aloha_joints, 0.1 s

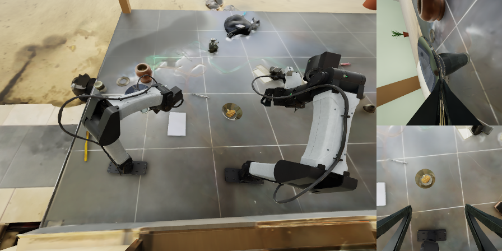R joints -13 78 98 -84 -6 -12, 274 -357 304, 46 0 -89, 2 -100 0, 98. L joints -37 102 76 -70 -58 -10, 330 240 165, 48 71 -52, -24 -47 -85, 4. Camera -95 1 750, 45 1 -89, 7 -100 3
[-0.649, 1.780, 1.330, -1.216, -1.019, -0.166, 0.04, -0.222, 1.354, 1.713, -1.470, -0.101, -0.217, 1.00]

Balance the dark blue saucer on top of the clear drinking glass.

[-0.632, 1.800, 1.300, -1.201, -1.013, -0.150, 0.00, -0.222, 1.354, 1.713, -1.470, -0.101, -0.217, 1.00]
